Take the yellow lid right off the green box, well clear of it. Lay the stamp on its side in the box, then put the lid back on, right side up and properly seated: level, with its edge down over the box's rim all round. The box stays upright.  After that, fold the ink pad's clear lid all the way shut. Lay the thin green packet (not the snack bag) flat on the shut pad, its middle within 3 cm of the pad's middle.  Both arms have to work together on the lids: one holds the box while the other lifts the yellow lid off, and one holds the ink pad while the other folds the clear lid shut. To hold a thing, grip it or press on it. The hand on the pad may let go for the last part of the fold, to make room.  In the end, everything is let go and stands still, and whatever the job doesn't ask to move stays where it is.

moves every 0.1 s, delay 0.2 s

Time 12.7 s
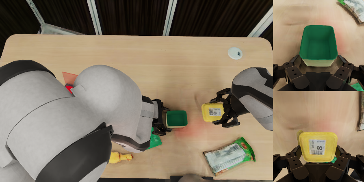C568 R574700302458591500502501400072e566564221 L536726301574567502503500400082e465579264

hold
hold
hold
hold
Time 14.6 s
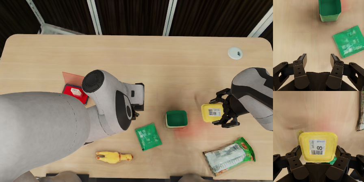C568 R573700302458591499502500400072e566564221 L499705310533594507496508400047e440564242

L386502533510508569500e499501510
L374503540512508576500
L364501549515507581500e509509541
L362499556518507582500e514514555
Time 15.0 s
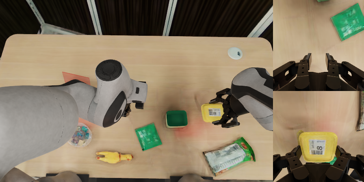C568 R573700302458591499502500400072e566564221 L490706311508600501485502401032e439564242

L366495564521507580500e518520566
L383490565522506570500e517523565
L409487561521506556500e516524561
L447489545516505535500e510518542
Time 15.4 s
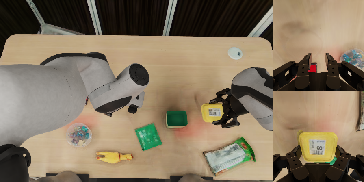C568 R573700302458591499502500400072e566564221 L463710315452588504479493403032e442566251

L482496520507502513500e504509519
L500498499
L498494498
L498499497
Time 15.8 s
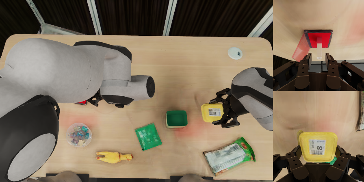C568 R573700302458591499502500400072e566564221 L446708329423561519476500403032e446572266

L498502497
L498501498
L498500498
L498500498
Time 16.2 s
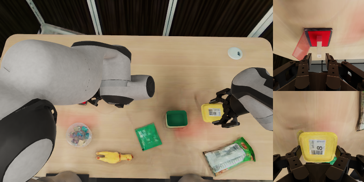C568 R573700302458591499502500400072e566564221 L445707328423561519476500403032e445571264

L498500498
L498500498
L498500498
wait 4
L494509502
L489518503
L484526505501499500500
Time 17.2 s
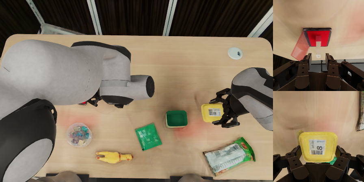C568 R573700302458591499502500400072e566564221 L445707328423560519476499403032e445572265

L483527506
L485521507
L486518506
L492510504500500500468
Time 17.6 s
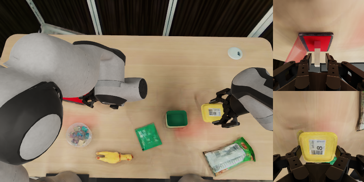C568 R573700302458591499502500400072e566564221 L438716329422560518477500403032e445575272

L499504503500500500468
L503500502500501500472
L502500500500501500481
L500500499500500500484
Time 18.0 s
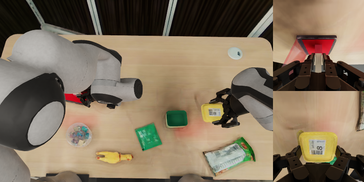C568 R573700302458591499502500400072e566564221 L435719330422560518477499403017e445577275

L500500500501500500484
L502487500501500500484
L503474499
L516460495499499495490
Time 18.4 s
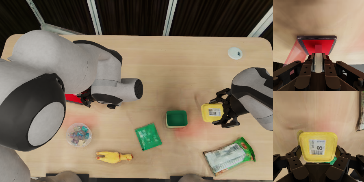C568 R573700302458591499502500400072e566564221 L436719330422560518477500403016e445576273

L526459491497498491490
L547474485495497481490
L561489480494496474490
L570498477494495469490
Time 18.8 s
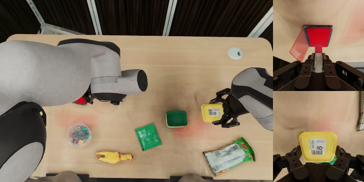C568 R573700302458591499502500400072e566564221 L444705328429568516479500402016e442569260

L569496477494494470490
L571496478495495469490
L571498477495495469490
L572500476496495469490
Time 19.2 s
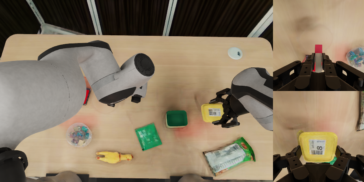C568 R573700302458591499502500400072e566564221 L473702320463593505486500401016e441565247

L572500476496495469490
L570501477498495470490
L542501486499497481490
L536502489499498484490
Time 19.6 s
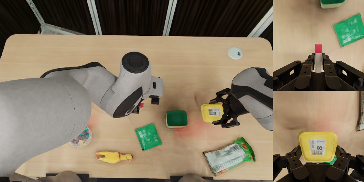C568 R573700302458591499502500400072e566564221 L503701311507600500494500400016e442564243

L529500494499498487490
L541501489499498483490
L531503490500498487490
L535501493500498484490
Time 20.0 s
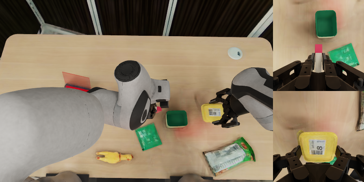C568 R573700302458591499502500400072e566564221 L518701307530595499498500400016e445565244

L531501492500497486490
L535500491500497485490
L535501490501498486490
L522501495501499491490
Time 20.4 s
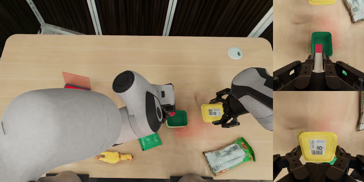C568 R573700302458591499502500400072e566564221 L531701303549587500502499400016e449567247

L507502501500499497490
L498501502
hold
hold
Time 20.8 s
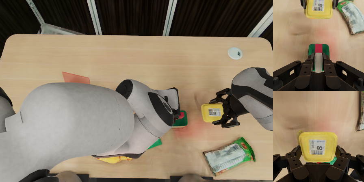C568 R573700302458591499502500400072e566564221 L538702301557582502503500400016e451568251

hold
hold
hold
L507509499
L514518500500502500490
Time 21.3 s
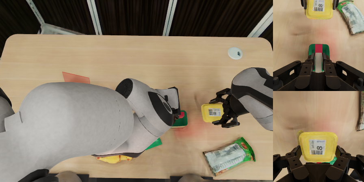C568 R573700302458591499502500400072e566564221 L539702301557582501503499400016e452569252

L514528501
L508530504
L501526503
L502524501
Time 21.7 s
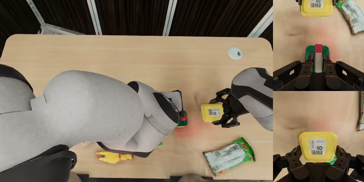C568 R573700302458591499502500400072e566564221 L542709300557582500501499400016e456572259

L502514501501500500514
L501506502501500500509
L500499502501499500509
hold
